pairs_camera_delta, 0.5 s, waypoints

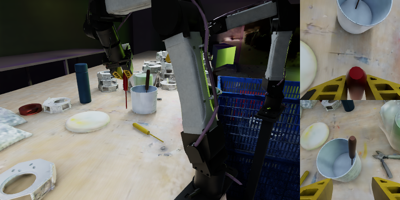R 87 -184 832, -81 53 25, 24 -9 97, 42. L -91 -88 660, 22 66 72, 98 -14 -17, 17. Camera 342, 0 -94 -35

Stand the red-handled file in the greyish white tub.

R: position x=+30 y=-7 z=-5 rotation rx=-0.7 ry=+0.2 rz=-2.3 grip=+1 | L: position x=-1 y=+3 z=+2 rotation rx=-0.4 ry=+0.1 rz=-0.4 grip=-15
